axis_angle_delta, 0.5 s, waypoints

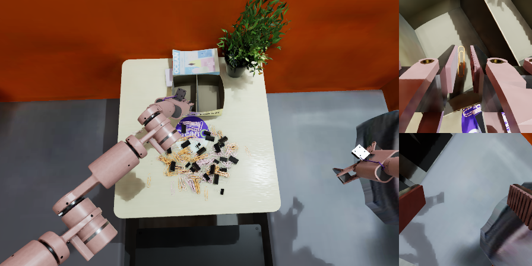R 394 -438 127, 30 2 -95, 60 -78 17, 81. L 639 39 49, 50 -26 -83, -44 -90 2, 14. Camera 207 23 943, 33 -3 -94, -3 -100 2

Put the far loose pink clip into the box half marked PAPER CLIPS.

right position: 0.0 0.0 0.0
left position: -1.3 1.2 6.2; rotation: 0.89 0.29 0.36 0.5; gripper: 1.5
